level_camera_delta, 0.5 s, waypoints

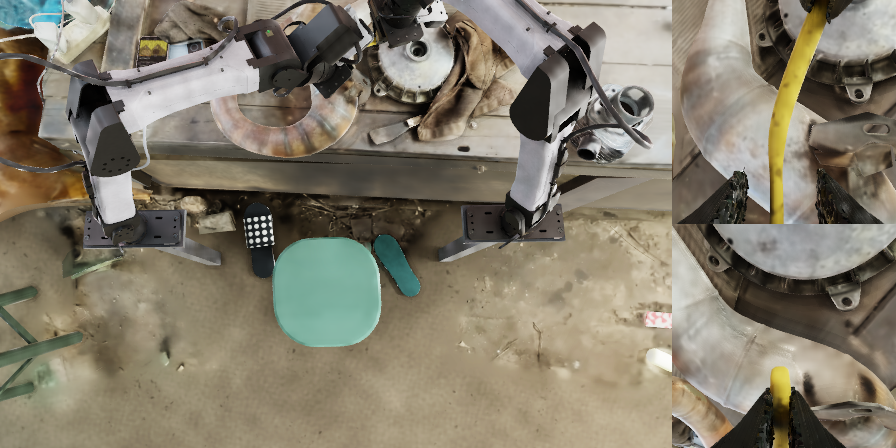R 81 738 499, -21 97 13, 35 20 -91, 9. L -7 740 451, 29 79 53, 65 24 -72, 36. Camera 904, -1 98 19, 100 1 0

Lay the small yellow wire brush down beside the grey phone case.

R500500500500500500491 L505499504499500497499
